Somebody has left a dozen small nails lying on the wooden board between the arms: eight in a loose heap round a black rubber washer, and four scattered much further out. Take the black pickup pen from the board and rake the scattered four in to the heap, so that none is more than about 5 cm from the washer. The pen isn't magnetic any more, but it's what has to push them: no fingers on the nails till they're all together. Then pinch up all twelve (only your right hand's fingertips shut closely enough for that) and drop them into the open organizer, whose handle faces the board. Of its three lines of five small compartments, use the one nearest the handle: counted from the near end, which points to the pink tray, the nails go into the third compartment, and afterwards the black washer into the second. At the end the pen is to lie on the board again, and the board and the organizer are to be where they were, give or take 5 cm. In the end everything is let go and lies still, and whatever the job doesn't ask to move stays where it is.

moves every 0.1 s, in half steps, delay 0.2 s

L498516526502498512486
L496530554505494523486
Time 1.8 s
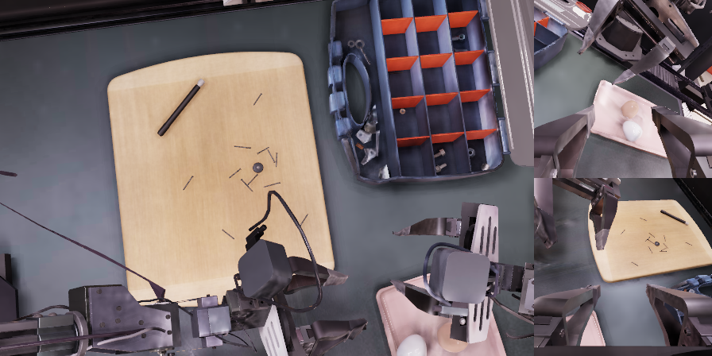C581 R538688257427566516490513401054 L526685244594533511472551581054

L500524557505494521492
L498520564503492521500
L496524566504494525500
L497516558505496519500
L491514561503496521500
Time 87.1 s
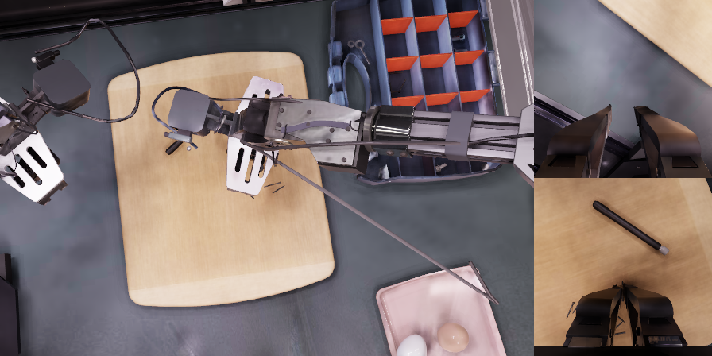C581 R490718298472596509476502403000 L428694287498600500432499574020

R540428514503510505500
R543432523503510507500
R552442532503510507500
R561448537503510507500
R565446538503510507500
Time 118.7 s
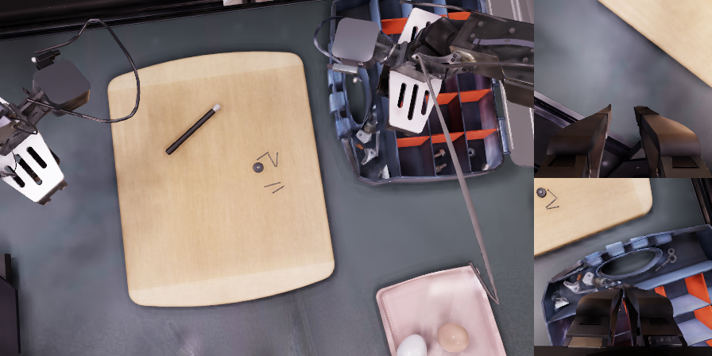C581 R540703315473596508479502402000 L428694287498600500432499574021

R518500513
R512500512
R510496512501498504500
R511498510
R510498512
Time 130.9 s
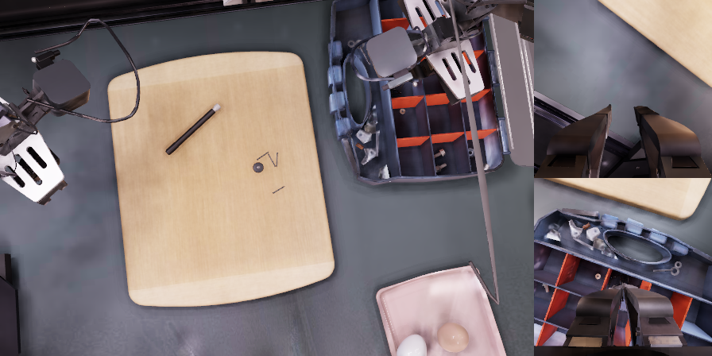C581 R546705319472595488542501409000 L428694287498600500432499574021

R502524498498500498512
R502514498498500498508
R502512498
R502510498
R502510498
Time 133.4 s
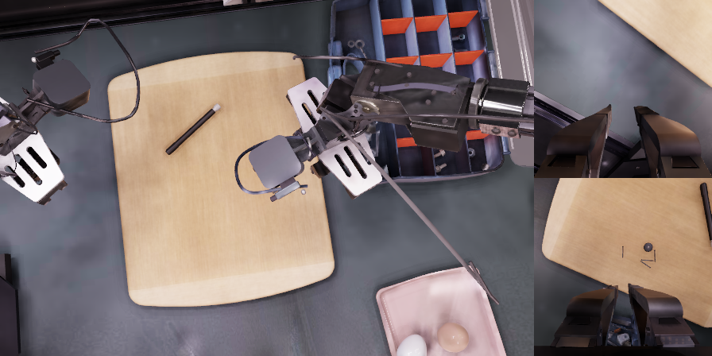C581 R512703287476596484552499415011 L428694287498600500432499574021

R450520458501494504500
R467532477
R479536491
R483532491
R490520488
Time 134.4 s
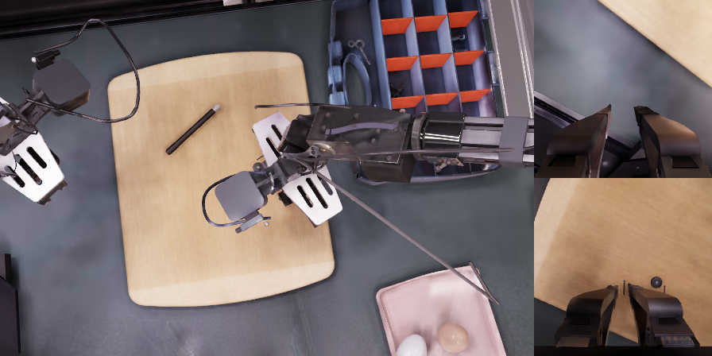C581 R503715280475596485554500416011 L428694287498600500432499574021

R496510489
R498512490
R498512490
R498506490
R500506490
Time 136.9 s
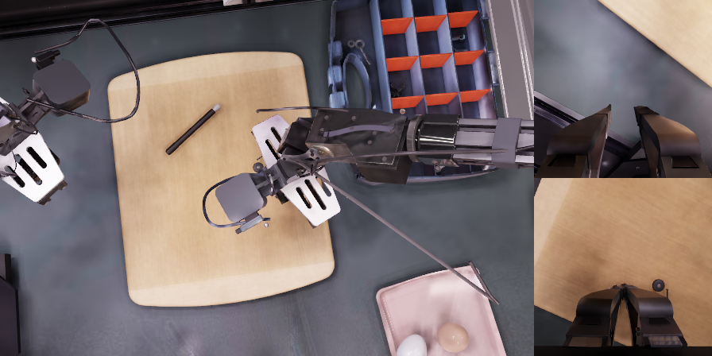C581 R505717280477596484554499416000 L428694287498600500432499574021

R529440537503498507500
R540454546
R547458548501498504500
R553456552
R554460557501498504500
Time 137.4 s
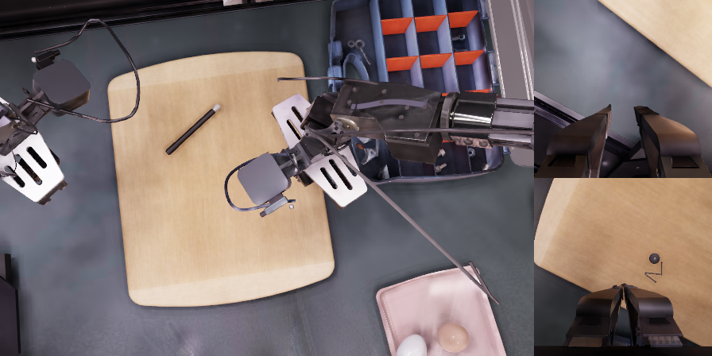C581 R513709287477596483557499418000 L428694287498600500432499574021

R556466555
R557470551
R558476555501498504500
R558480555
R561484554500498502500
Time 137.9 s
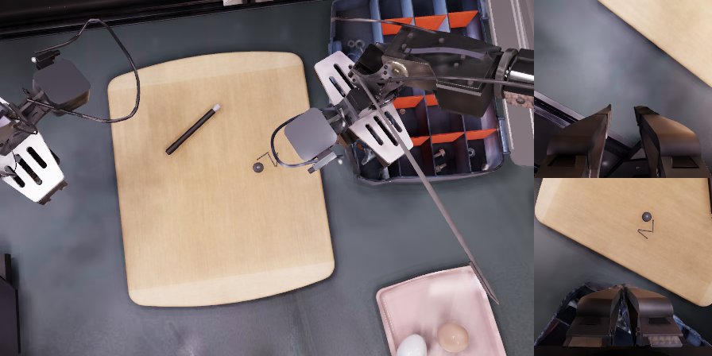C581 R526704299477596483559500419000 L428694287498600500432499574021

R559484553
R555486551502498502500
R548486544
R539488534
R531494525
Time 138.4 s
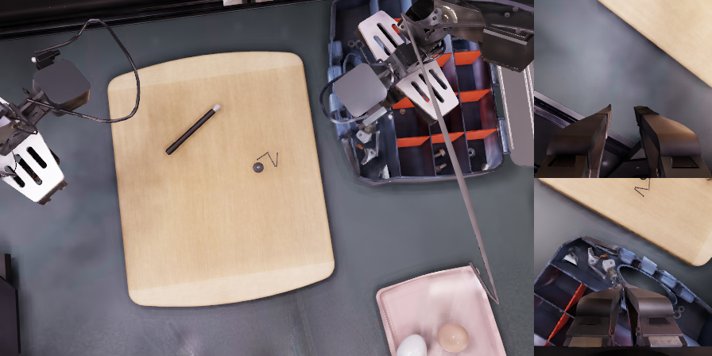C581 R538703311477596482560500420000 L428694287498600500432499574021

R525498520500498502500
R518500517
R516502515
R513504510
R511504510
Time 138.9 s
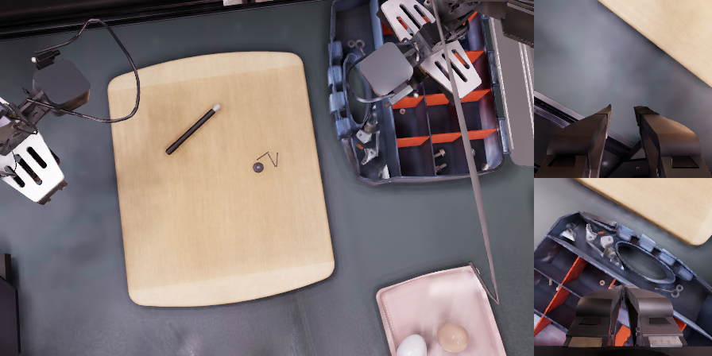C581 R544704316476595482561500421000 L428694287498600500432499574021

R511504510
R511508508
R509506507
R506506503
hold
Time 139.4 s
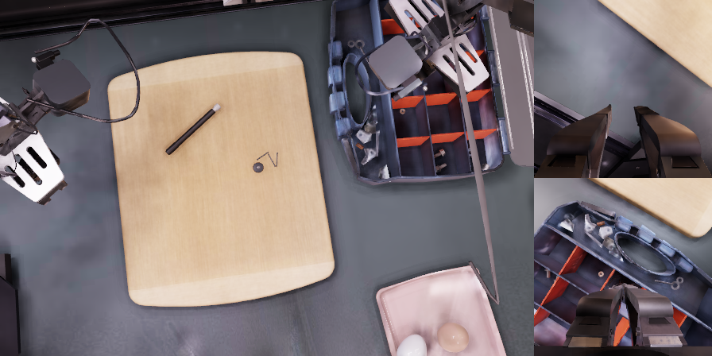C581 R546705318476595482561501421000 L428694287498600500432499574021

hold
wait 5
R500520500
R502540500
R500532500500500500514
R500514500500500500512
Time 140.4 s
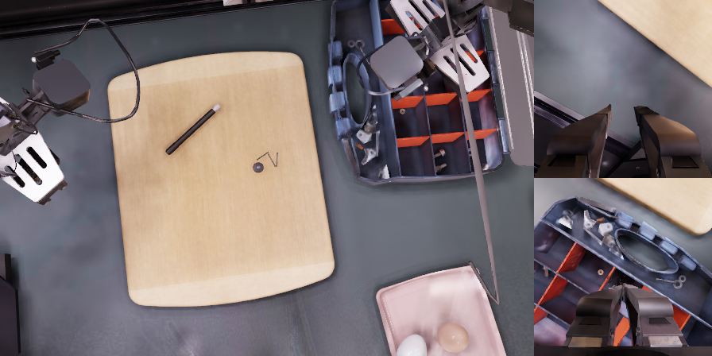C581 R547708318476595482561500421000 L428694287498600500432499574021

R500504500500500500508
hold
hold
hold
R498458500500484500500
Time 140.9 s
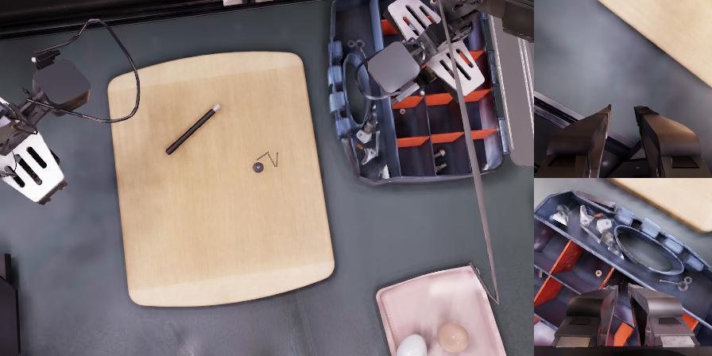C581 R547710318476595482561500421011 L428694287498600500432499574021

R496418497500468500500
R468420487504462501500
R441442475506462503500
R440466471504468503500
R435484464502470502500
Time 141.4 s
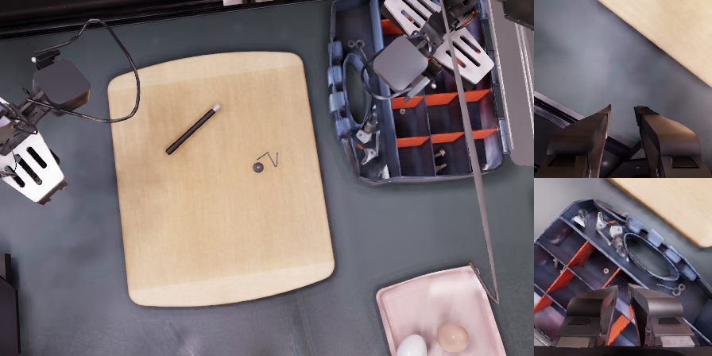C581 R544701316481595477575499433011 L428694287498600500432499574021

R431492463502472502500
R425496458504470503500
R424498454504468503500
R422498456502468502500
R423494458502468502500
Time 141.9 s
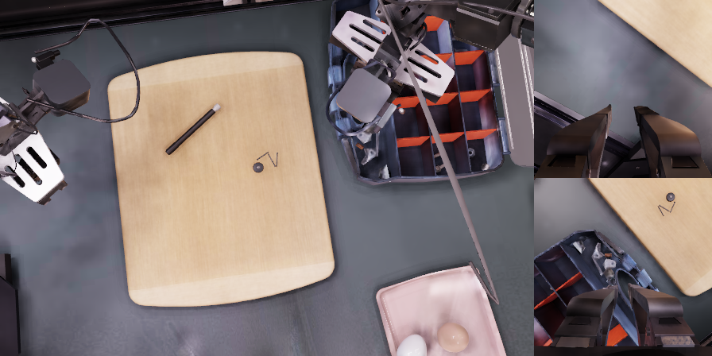C581 R530701307486595473587499451011 L428694287498600500432499574021

R424496456502468502500
R422494456504468503500
R424496456504470503500
R424500454501468504500
R424506456501468504500
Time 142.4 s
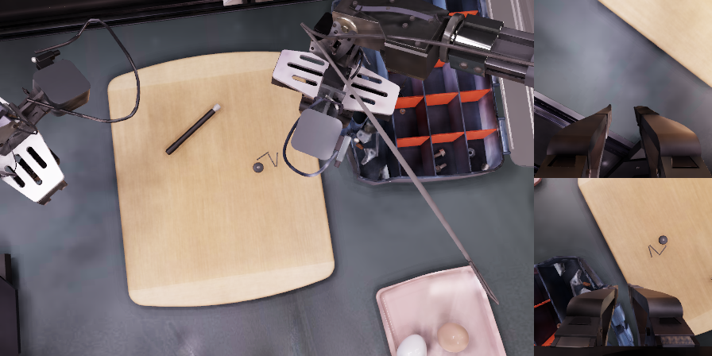C581 R515703298493595470596499472011 L428694287498600500432499574021

R441502465502474502500
R461518478502486502500
R477528489503494505500
R484532496503498505500
R489530494
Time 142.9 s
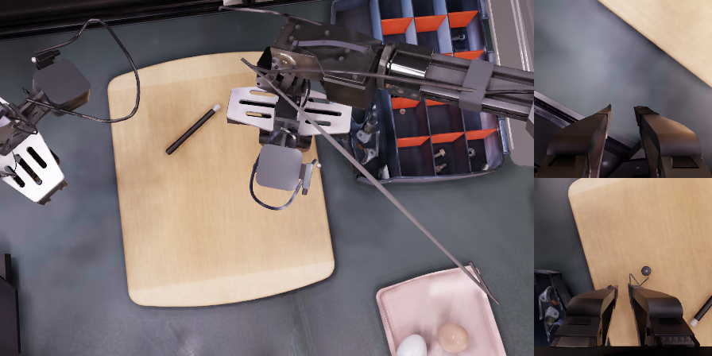C581 R506708292497595469599499486011 L428694287498600500432499574021

R493518493
R495514491
R498512490
R498512490
R496506489
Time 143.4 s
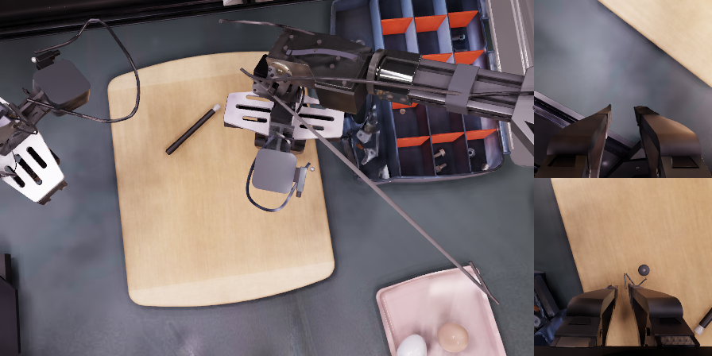C581 R505715293496595470599500486011 L428694287498600500432499574021

R495504491
R495506491
R497508491
R498508490
R498506490
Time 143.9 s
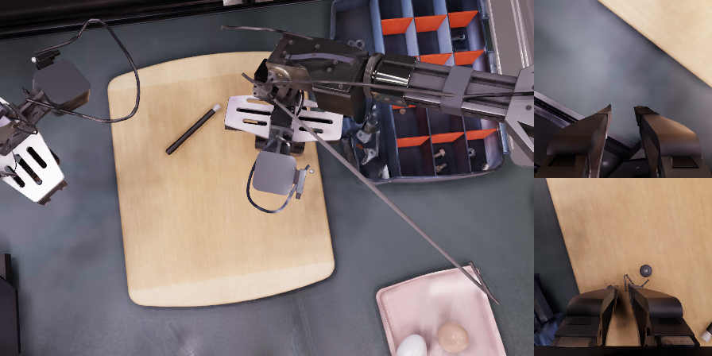C581 R504717293496595470599500486011 L428694287498600500432499574021

R499504492
R499504492
R501504490
R501504492
R501504490
R501504492
R501504492
R501504492500496500489
R501504492500496500489
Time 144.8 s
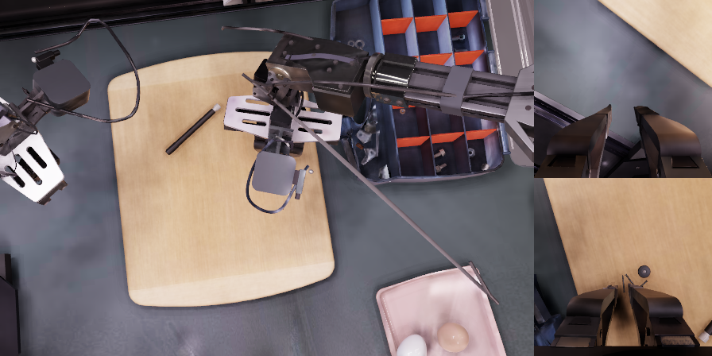C581 R504717293495595470599501486011 L428694287498600500432499574021

R503504492
R505504493
R503504490
R503504492
R503478492500514498500
R505452493501532496500
R523438508500542498500
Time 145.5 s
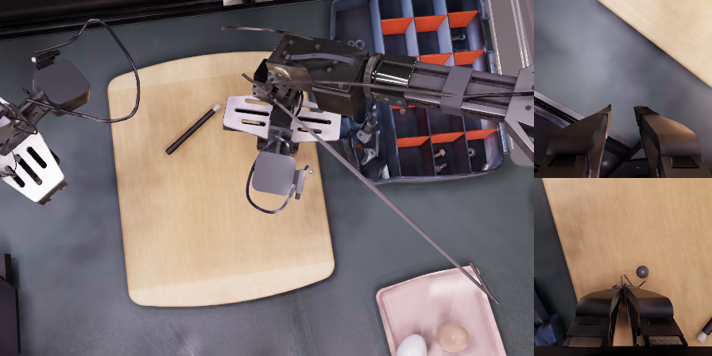C581 R504717293494595470599501484000 L428694287498600500432499574021

R537426524503542505500
R549430538503540507500
R557438551503540507500
R554450546503534507500
R554454544503534507500
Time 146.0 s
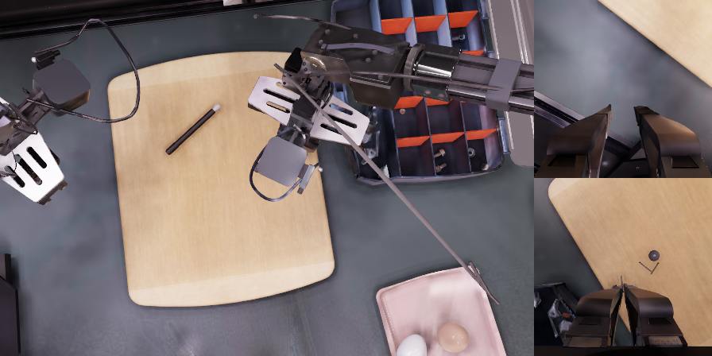C581 R514709296489595472589497455000 L428694287498600500432499574021

R558458543503534507500
R554464543503532505500
R556470545503532505500
R560474545503534505500
R556478543503532505500
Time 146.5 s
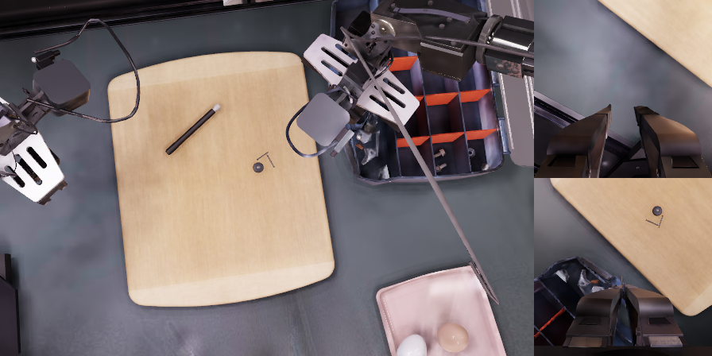C581 R527705305483596476577498436000 L428694287498600500432499574021

R558480545501532504500
R554480543501530504500
R551482540503528505500
R538484532503522505500
R527490524503518505500
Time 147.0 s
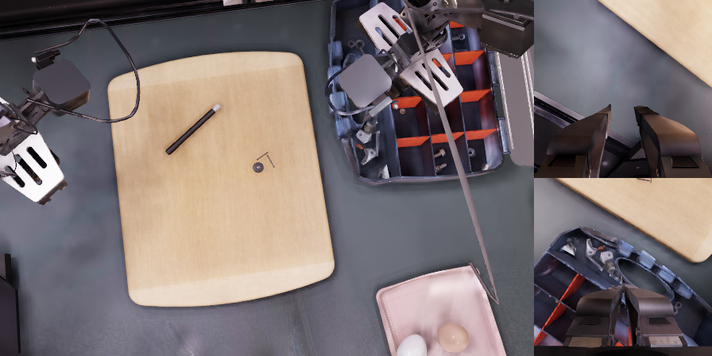C581 R540704313478596481560499420000 L428694287498600500432499574021

R521496519502514502500
R520500517502514502500
R516496517502512502500
R512496514504510503500
R510494514503510505500
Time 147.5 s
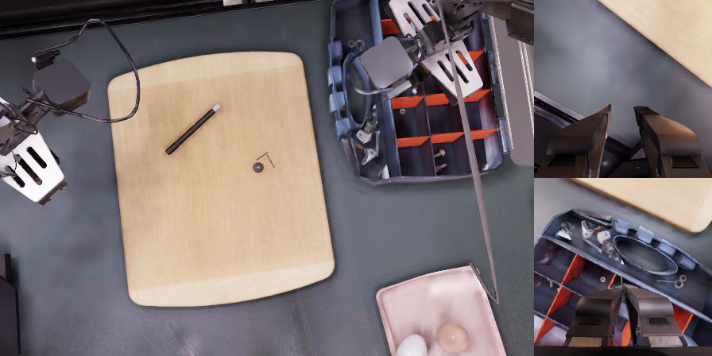C581 R546705317476596484553499415000 L428694287498600500432499574021

R510496514501510504500
R510496516502508502500
R506494513504506503500
R503492509504504503500
R499490508
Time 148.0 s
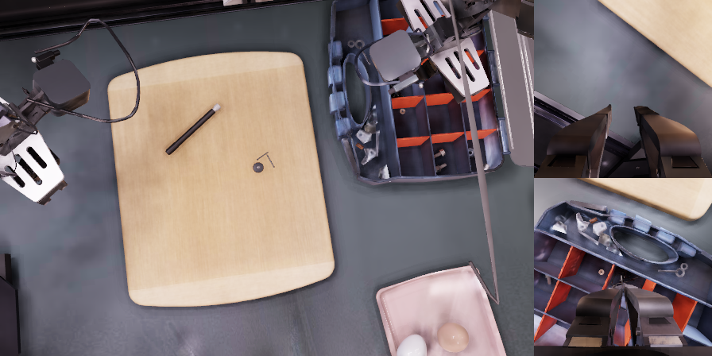C581 R548706318475596485548499412000 L428694287498600500432499574021

R499488506
R499486508
R499488506
R499492506
R499494506
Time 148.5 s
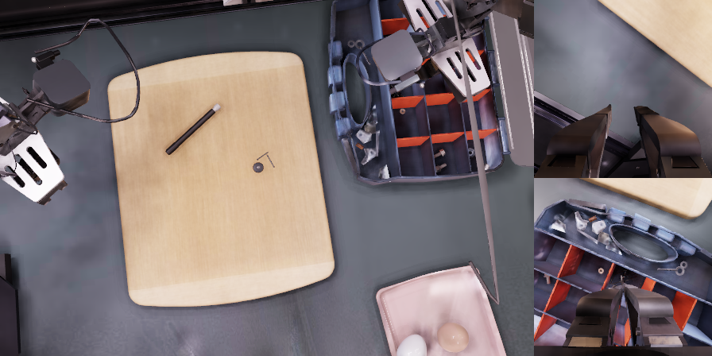C581 R548706319474596486548500412000 L428694287498600500432499574021

R499496504
R500496502
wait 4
R498520500
R498540500
R500538498498500500514
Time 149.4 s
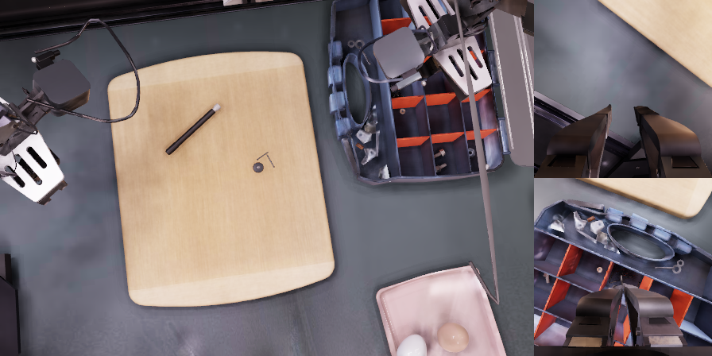C581 R548705320473596487547501412000 L428694287498600500432499574021

R503528494496500497512
R505516495496500497508
R503516494
R503516494
R503514494
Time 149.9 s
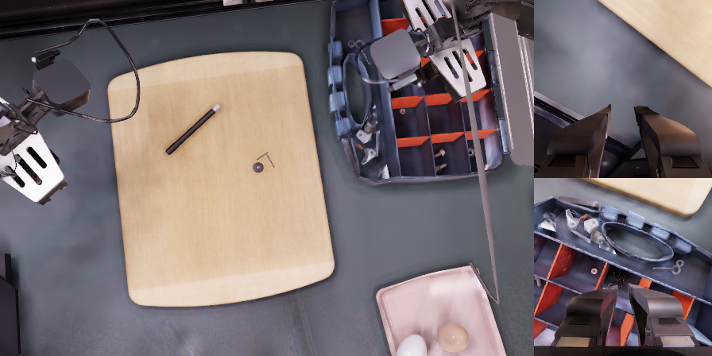C581 R548708320473595488546502411011 L428694287498600500432499574021

R503484494498514498500
R503456496500530500500
R497440495502540500500
R489436492502542500500
R470454481502542500500
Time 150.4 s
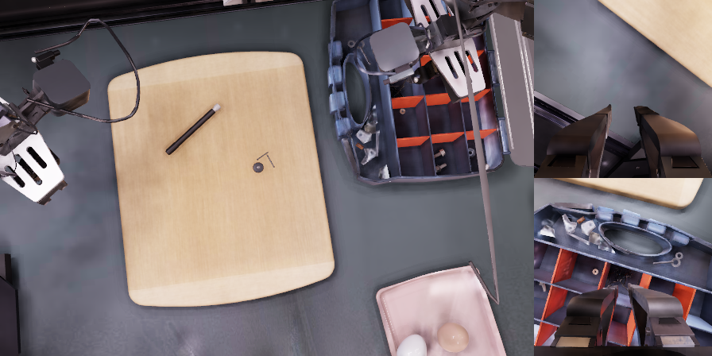C581 R549705320472596491530500405011 L428694287498600500432499574021

R455468475504540503500
R440480469506540503500
R432486466506540503500
R428488465505538505500
R428492467506538503500
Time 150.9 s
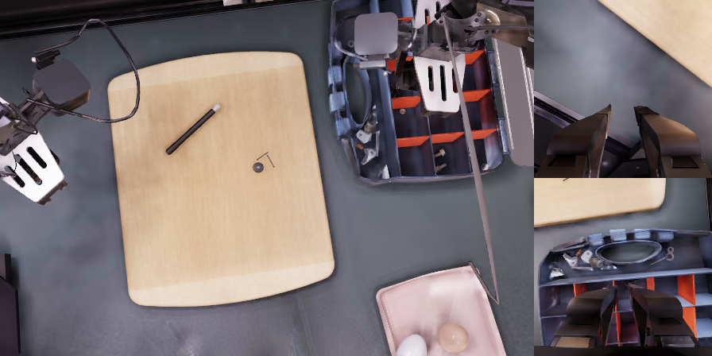C581 R541700314473596501494499400011 L428694287498600500432499574021

R428496469506538503500
R428496467506538503500
R426496467506540503500
R428496467506540501500
R428494467506538501500
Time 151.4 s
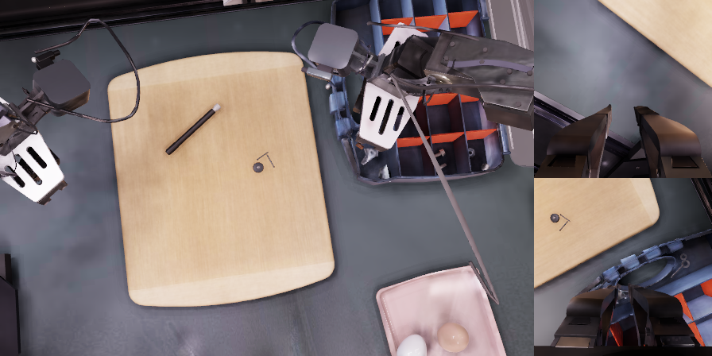C581 R529701307475596511459500409011 L428694287498600500432499574021

R428494465506538503500
R428494465506538503500
R429494463506538503500
R429492463506538503500
R429492463504540503500
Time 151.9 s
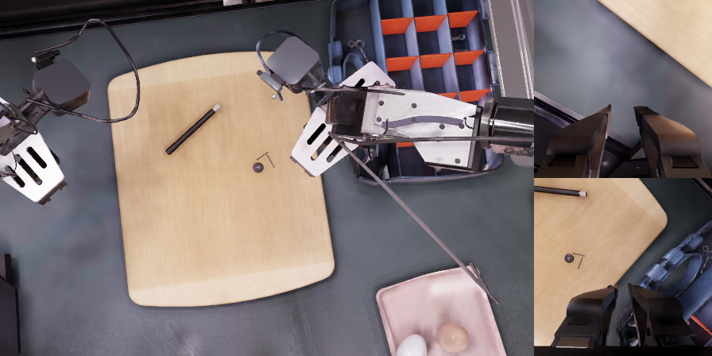C581 R516703300482596521430502429011 L428694287498600500432499574021

R432500466504538503500
R436508468506538501500
R455524477506522503500
R472534486506506503500
R482532495
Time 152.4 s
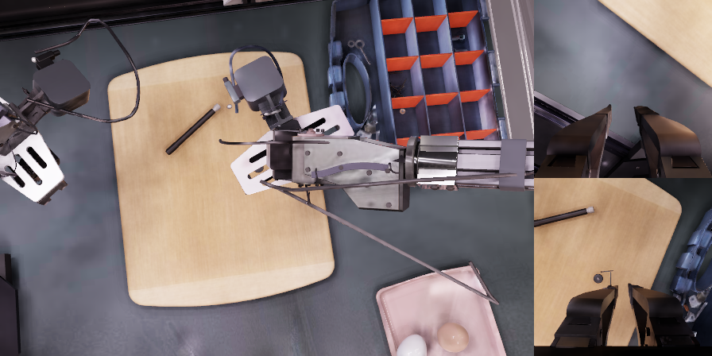C581 R504707293491596526411504454011 L428694287498600500432499574021

R484526500
R488522498
R494520497
R494514497
R496506497
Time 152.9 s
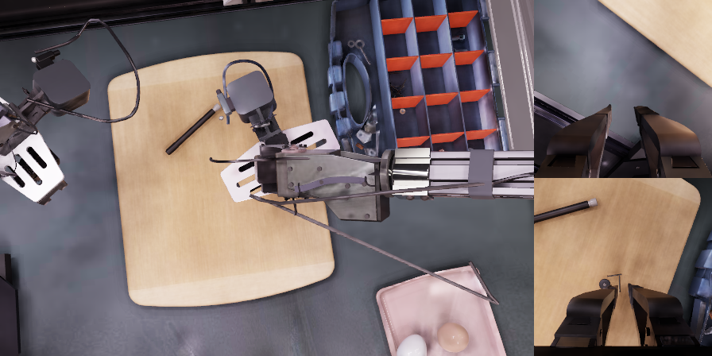C581 R502715293490596527411504454011 L428694287498600500432499574021

R496506497
R494508497
R494510497
R496510497
R496506497
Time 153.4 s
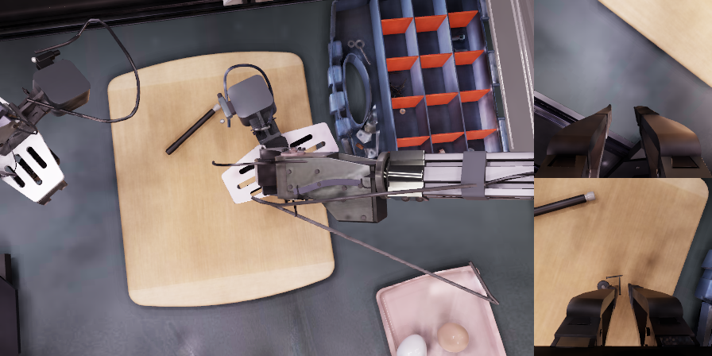C581 R502718293490596527411503454011 L428694287498600500432499574021

R499504496
R501506496
R501504496
R501504494
R501504494
R501504494
R501504494
R501504494500498500488
R501504494500498500488
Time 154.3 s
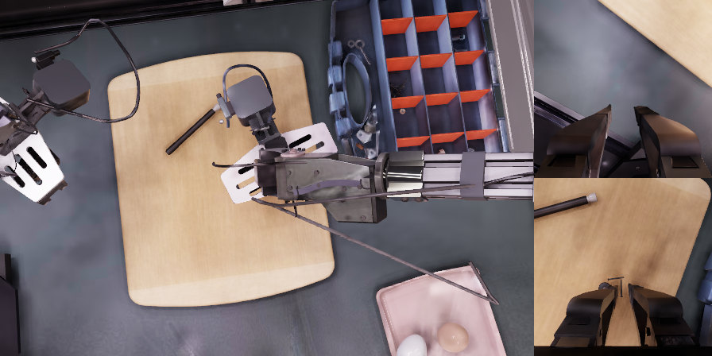C581 R502718293489596527411503454011 L428694287498600500432499574021

R501504496
R501506496
R501506496
R501504496
R503478494502484498500
R505452497502468498500
R525436512502460500500
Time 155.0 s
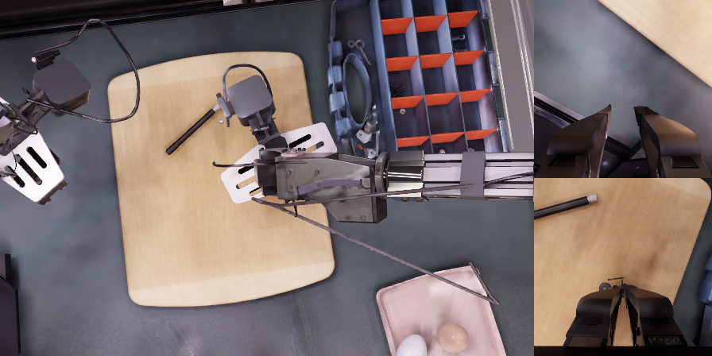C581 R502717293489596527413503452000 L428694287498600500432499574021

R540426528501460506500
R554434544501466508500
R559442549501470508500
R554452543501474506500
R557458541501474506500
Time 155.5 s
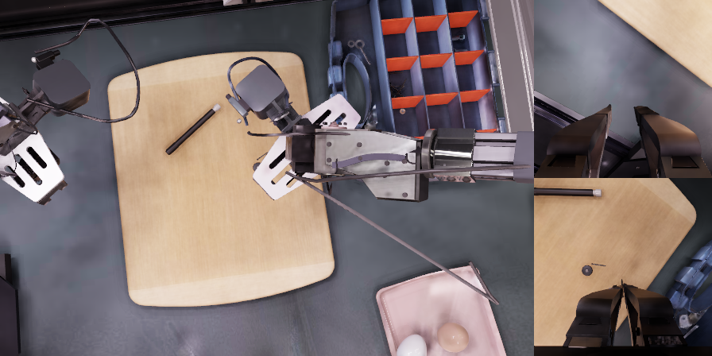C581 R512709298483596521431504428000 L428694287498600500432499574021

R559464541501472506500
R556466543503474507500
R558474543503474507500
R562480544501474504500
R561482541501476504500
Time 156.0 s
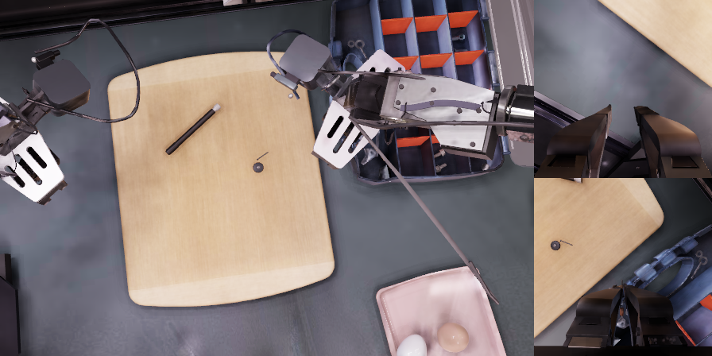C581 R526704306478596516449503414000 L428694287498600500432499574021

R561484541501476504500
R555484537501476504500
R550486534501480504500
R538488528501484504500
R529496523501488504500
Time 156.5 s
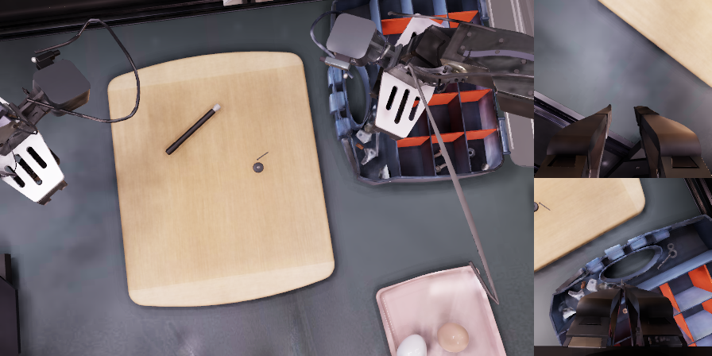C581 R539703315475596510467501406000 L428694287498600500432499574021

R522500517501490504500
R516502515502492502500
R514502512502494502500
R511500510504494503500
R513500510502494502500
